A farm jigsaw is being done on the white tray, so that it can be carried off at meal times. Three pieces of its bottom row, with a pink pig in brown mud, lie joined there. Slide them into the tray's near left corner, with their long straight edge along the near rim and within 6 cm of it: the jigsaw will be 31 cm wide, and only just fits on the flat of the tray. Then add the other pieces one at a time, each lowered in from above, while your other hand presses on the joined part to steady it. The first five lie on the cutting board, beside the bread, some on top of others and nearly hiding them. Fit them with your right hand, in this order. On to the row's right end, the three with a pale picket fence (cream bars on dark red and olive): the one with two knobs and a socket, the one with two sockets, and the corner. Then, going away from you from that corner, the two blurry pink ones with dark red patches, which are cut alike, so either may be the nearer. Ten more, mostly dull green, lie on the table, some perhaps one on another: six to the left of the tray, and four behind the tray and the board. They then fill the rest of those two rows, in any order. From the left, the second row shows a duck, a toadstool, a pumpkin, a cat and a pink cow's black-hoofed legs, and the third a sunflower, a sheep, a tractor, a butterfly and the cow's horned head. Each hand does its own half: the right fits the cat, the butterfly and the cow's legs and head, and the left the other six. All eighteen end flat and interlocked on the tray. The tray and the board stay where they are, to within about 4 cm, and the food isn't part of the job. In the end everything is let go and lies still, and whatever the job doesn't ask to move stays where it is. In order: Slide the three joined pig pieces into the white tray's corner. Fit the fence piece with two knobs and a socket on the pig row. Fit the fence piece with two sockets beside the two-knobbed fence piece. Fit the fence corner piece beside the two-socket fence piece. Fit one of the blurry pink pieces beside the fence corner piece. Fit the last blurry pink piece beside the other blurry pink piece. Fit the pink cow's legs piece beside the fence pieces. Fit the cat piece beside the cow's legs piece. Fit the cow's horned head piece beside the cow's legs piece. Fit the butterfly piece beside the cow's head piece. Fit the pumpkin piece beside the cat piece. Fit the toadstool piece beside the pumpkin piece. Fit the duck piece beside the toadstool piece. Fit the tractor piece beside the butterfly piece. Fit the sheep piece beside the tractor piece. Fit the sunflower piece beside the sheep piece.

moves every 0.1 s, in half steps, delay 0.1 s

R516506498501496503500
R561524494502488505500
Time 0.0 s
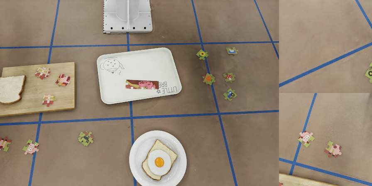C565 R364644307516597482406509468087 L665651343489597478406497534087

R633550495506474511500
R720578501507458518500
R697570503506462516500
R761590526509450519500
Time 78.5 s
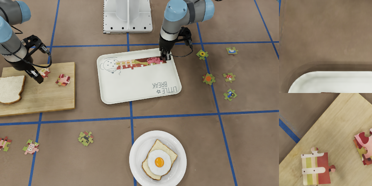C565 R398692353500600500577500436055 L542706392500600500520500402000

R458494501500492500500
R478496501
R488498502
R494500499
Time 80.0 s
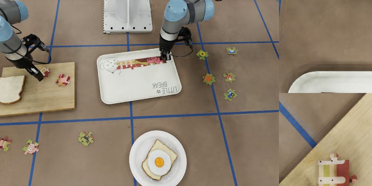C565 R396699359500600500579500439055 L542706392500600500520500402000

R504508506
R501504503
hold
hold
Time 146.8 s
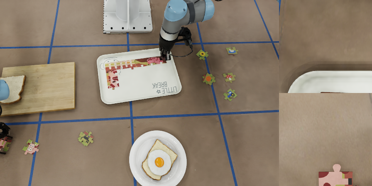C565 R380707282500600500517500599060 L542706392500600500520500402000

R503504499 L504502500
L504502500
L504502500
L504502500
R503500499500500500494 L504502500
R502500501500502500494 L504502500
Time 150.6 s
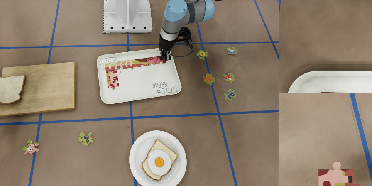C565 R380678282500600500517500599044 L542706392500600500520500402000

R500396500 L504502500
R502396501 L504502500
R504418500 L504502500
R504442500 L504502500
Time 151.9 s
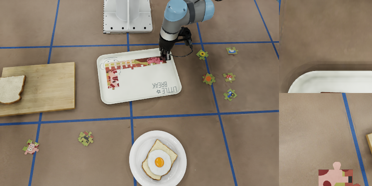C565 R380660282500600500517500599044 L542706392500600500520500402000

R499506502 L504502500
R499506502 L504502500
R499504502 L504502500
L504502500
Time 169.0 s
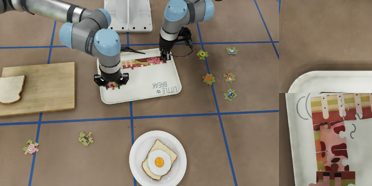C565 R483695346500600500600500509049 L542706392500600500520500402000

L504502500
L504502500
L504502500
L504502500
L504502500
R523506527500494500490 L504502500
R568516580500482500490 L504502500
R591520607500478500490 L504502500
R582518599500480500490 L504502500
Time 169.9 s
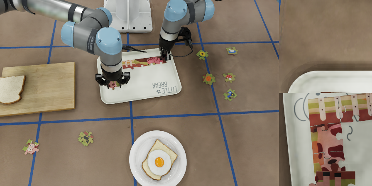C565 R486695348500600500599500512049 L542706392500600500520500402000

R559514571500486500490 L504502500
R534510543500492500490 L504502500
R516506524 L504502500
R507506514 L504502500
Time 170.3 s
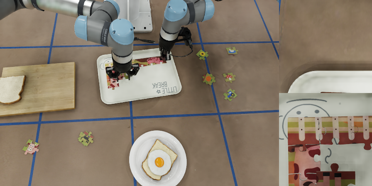C565 R494697357500600500598500518049 L542706392500600500520500402000

R503504508 L504502500
R500504504 L504502500
L504502500
L504502500
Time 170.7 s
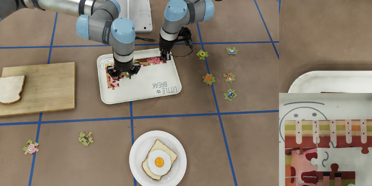C565 R495697359500600500598500519049 L542706392500600500520500402000

L504502500
L504502500
L504502500
R497514512 L504502500
R493540536 L504502500
R491554551 L504502500
R491550546 L504502500
R492536534 L504502500
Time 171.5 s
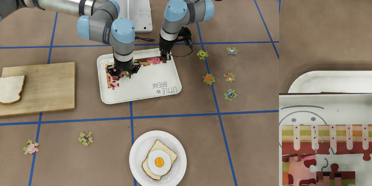C565 R494701362500600500598500519049 L542706392500600500520500402000

R494522519 L504502500
R496512509 L504502500
R498506506 L504502500
R497504503 L504502500
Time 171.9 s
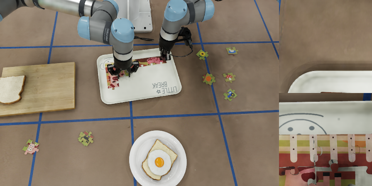C565 R494704365500600500598500519049 L542706392500600500520500402000

L504502500
L504502500
L504502500
L504502500
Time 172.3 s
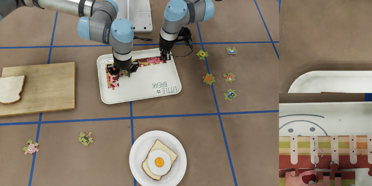C565 R493705365500600500598500519049 L542706392500600500520500402000

L504502500
L504502500
L504502500
L504502500
R503500499 L504502500
R502502501 L504502500
R500506500 L504502500
R500508500 L504502500
R500508500 L504502500
R500508500 L504502500
R500506500 L504502500
R500504500 L504502500
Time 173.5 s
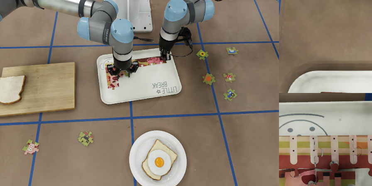C565 R493705365500600500598500519049 L542706392500600500520500402000

L504502500
L504502500
L504502500
L504502500
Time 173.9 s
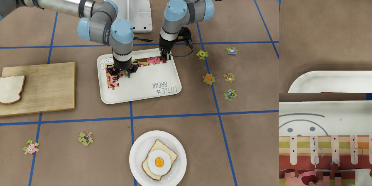C565 R493706365500600500598500519049 L542706392500600500520500402000

L504502500
L504502500
L504502500
L504502500
L504502500
L504502500
L504502500
L504502500
R500500500500502500490 L504502500
L504502500
L504502500
L504502500
L504502500
L504502500
L504502500
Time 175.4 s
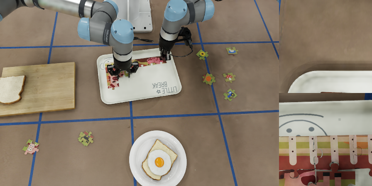C565 R493706365500600500598500518049 L542706392500600500520500402000

L504502500
L504502500
L504502500
L504502500
L504502500
L504502500
L504502500
L504502500
R500500500500500500514 L504502500
R500500500500502500507 L504502500
R500500500500500500507 L504502500
R500500500500500500507 L504502500
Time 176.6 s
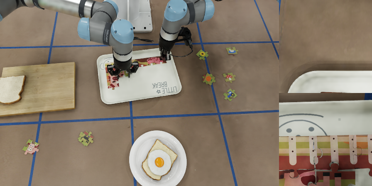C565 R493705365500600500598500518054 L542706392500600500520500402000

R500490500 L504502500
R500480500 L504502500
R500460500 L504502500
R500442500 L504502500
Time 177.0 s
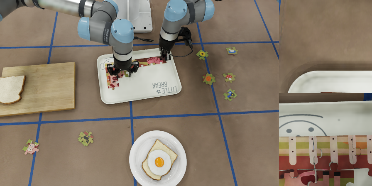C565 R494705365500600500598500518056 L542706392500600500520500402000

R499428497 L504502500
R499420497 L504502500
R497416497 L504502500
R497414497 L504502500
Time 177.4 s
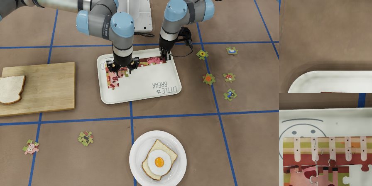C565 R494697366500600500598500518056 L542706392500600500520500402000

R497412497 L504502500
R499412497 L504502500
R499412497 L504502500
R499412497 L504502500
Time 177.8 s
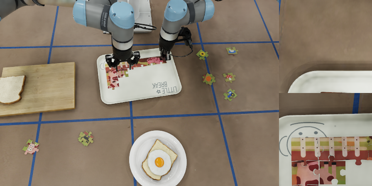C565 R494687366500600500598500518056 L542706392500600500520500402000

R499432497 L504502500
R499452497 L504502500
R496472498 L504502500
R496486498 L504502500
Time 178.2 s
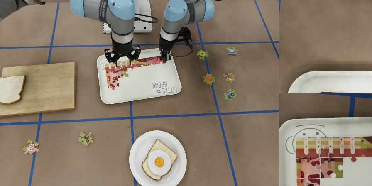C565 R494678366500600500598500518056 L542706392500600500520500402000

R498494499 L504502500
L504502500
L504502500
R501506498 L504502500
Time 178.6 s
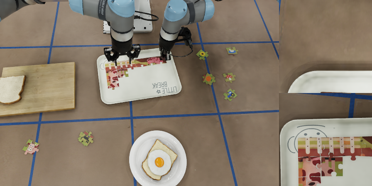C565 R494676365500600500598500518056 L542706392500600500520500402000

R501506498 L504502500
R501506498 L504502500
R500504500 L504502500
R500504500 L504502500
R497502501 L504502500
R497500501 L504502500
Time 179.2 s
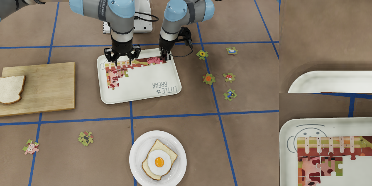C565 R494677365500600500598500518056 L542706392500600500520500402000

L504502500
L504502500
R500502496 L504502500
R501510478500494500500 L504502500
R503520453500486500500 L504502500
R505534419499476502500 L504502500
R506544385499466502500 L504502500
R503552353500458500500 L504502500
R495558326500450500500 L504502500
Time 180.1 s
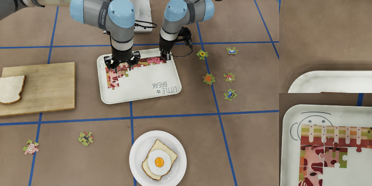C565 R494681357499600500596501527056 L542706392500600500520500402000

R483560303502444501500 L504502500
R469560286502440501500 L504502500
R454556275502436501500 L504502500
R438550270500436500500 L504502500
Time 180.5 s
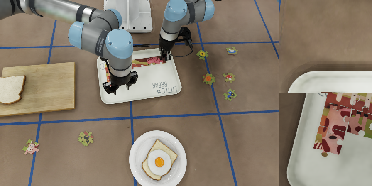C565 R492689335499600501588501547056 L542706392500600500520500402000

R424540273501436498500 L504502500
R414532282501438498500 L504502500
R409522297499442497500 L504502500
R409514319499446497500 L504502500
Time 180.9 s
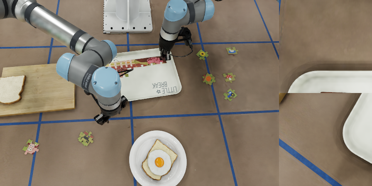C565 R483695308499600501573501569056 L542706392500600500520500402000

R415506343499454497500 L504502500
R426502374499462497500 L504502500
R444498408501472498500 L504502500
R465496441501482498500 L504502500
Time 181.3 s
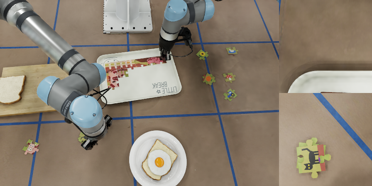C565 R473697289499600500558500582056 L542706392500600500520500402000

R480496465500490500500 L504502500
R491496481 L504502500
R498496488 L504502500
R501496492 L504502500
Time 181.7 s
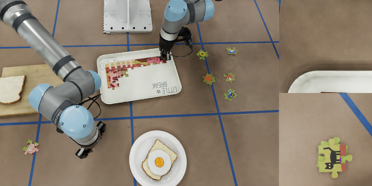C565 R469697284499600501553500585056 L542706392500600500520500402000

R502494494 L504502500
R502494494 L504502500
R502496496 L504502500
L504502500
